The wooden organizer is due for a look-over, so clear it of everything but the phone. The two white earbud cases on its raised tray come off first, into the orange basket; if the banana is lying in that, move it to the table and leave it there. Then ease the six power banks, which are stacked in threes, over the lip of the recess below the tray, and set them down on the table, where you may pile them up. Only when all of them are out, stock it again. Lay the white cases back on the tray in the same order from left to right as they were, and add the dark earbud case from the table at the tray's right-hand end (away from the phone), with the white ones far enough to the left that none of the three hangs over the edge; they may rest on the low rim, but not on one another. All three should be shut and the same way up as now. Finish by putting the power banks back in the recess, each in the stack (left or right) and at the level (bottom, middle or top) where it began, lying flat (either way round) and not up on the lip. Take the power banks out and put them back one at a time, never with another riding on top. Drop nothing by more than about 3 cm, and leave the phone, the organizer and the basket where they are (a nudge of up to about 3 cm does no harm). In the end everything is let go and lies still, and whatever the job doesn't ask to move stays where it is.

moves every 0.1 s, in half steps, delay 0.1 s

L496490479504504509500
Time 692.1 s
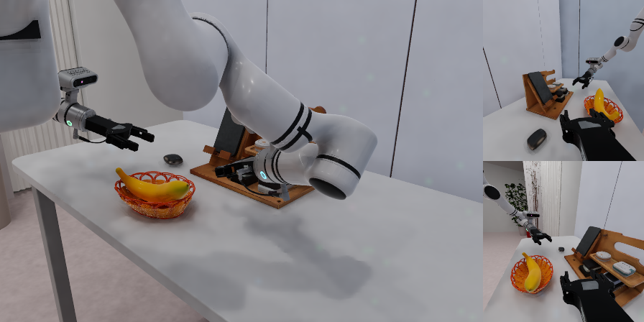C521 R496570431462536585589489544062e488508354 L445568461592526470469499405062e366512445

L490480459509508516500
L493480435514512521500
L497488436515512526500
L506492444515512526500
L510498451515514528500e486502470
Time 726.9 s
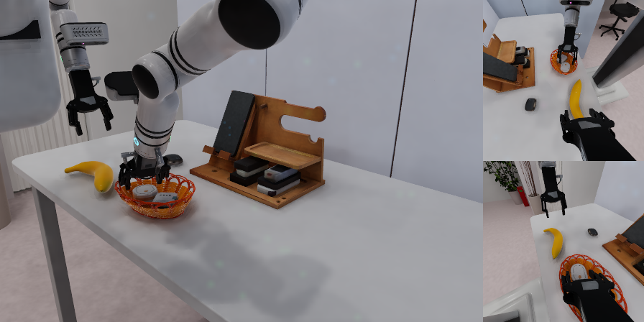C521 R451578430473576559591500542056e506495342 L413564471526591467421500438061e349488470

R571470495498532500500
R573482503498536500500
R569484511498538498500e472528467
R563484511498540500500e468532477
R559486513500540502500
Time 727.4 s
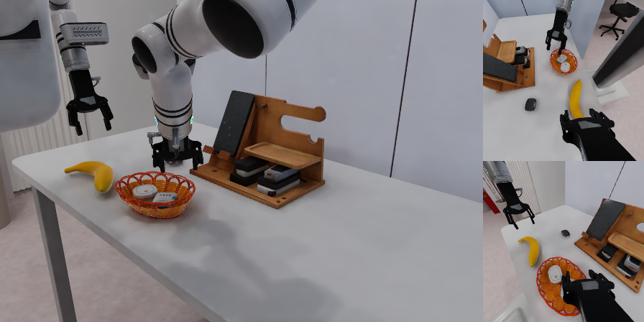C521 R470570431493576564599499511056e503496332 L413564471526591467421500438061e349488470

R563488513500538502500
R562490515500538502500
R560492517500538500500
R560496515500538502500
R560498517500538502500
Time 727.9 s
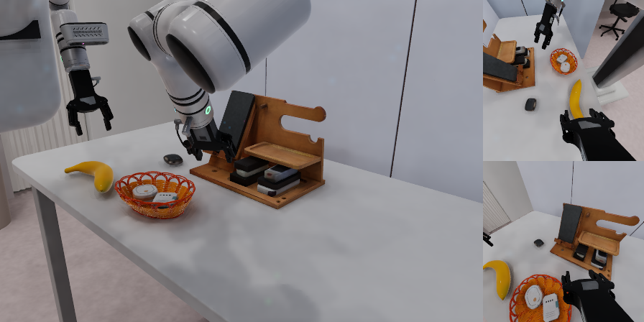C521 R488567435516576563597500475056e497503333 L413564471526591467421500438061e349488470

R562500517500538500500
R552500517500536500500
R530500513500522502500
R522500513500516502500
R529502510500520500500
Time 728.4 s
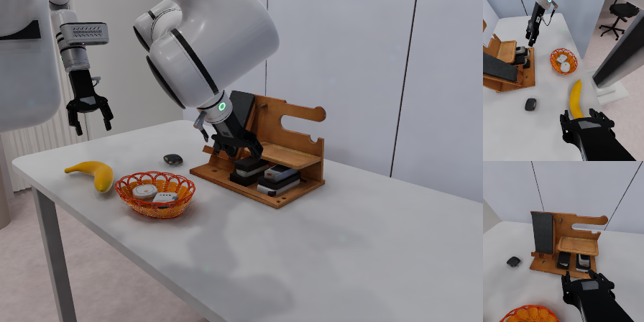C521 R502567438533577555586500449056e491508341 L413564471526591467421500438061e349488470

R527500510500518500500
R518500510500514502500
R515500507500510500500
R509502506500508500500
R509502504500508500500
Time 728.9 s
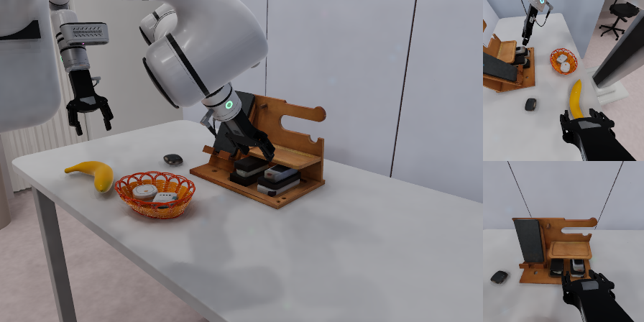C521 R509567440540577550578500437056e489509346 L413564471526591467421500438061e349488470

R509500506500506500500e509494514
R509500506500506500500e513490515
R514500503500506500500
R514500501500506500500
R508500502
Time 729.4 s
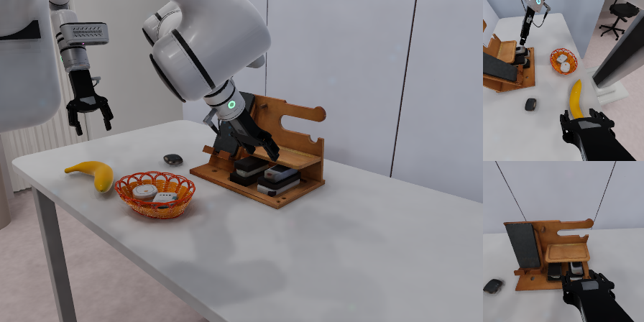C521 R512567441543577548574500433056e490508349 L413564471526591467421500438061e349488470

hold
hold
hold
hold
hold
hold
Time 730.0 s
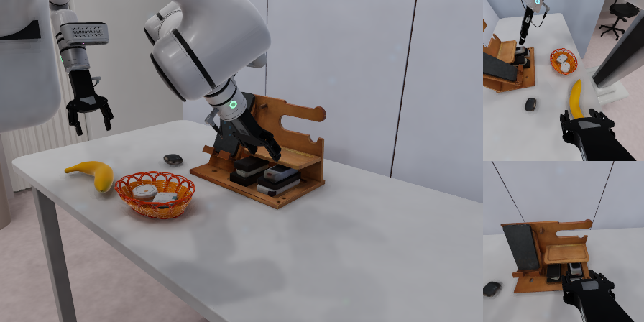C521 R512567441544577547573500432056e490508349 L413564471526591467421500438061e349488470

hold
R512522509500496500500
R523540515498492500500
R521532509498492500500
R516522512
R516524514
R511522515
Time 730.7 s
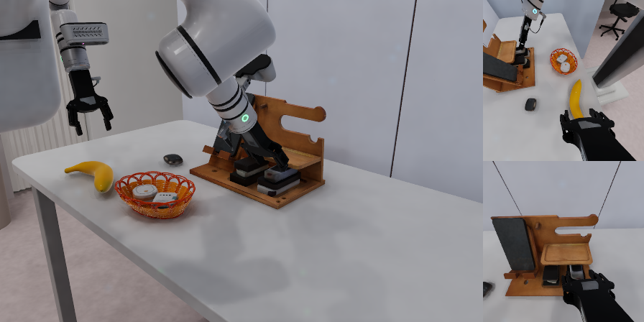C521 R517574444542577548576500435056e491507350 L413564471526591467421500438061e349488470

R503512513
R502510511
R504512509
R502512509e510492510
R502510509e512490511
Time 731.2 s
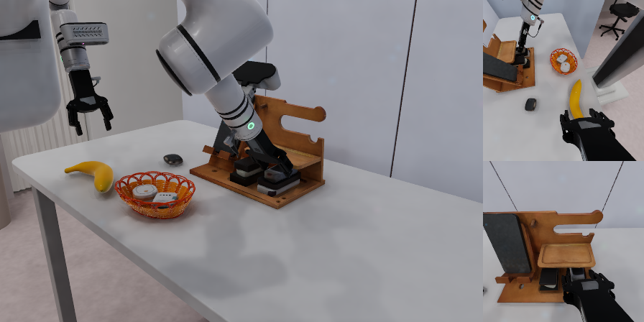C521 R518579446541577549576500435056e491507353 L413564471526591467421500438061e349488470

R507506508
R505504503
R502506502
R501508504
R499506504500500500468
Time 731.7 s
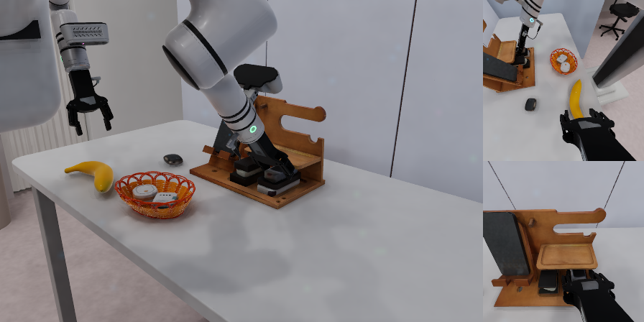C521 R520580447542577549576500435056e492506354 L413564471526591467421500438061e349488470

R497500503500500500468
R498500502500500500479
R500500500500500500487
R500500502502498500487
R500500502502498500487
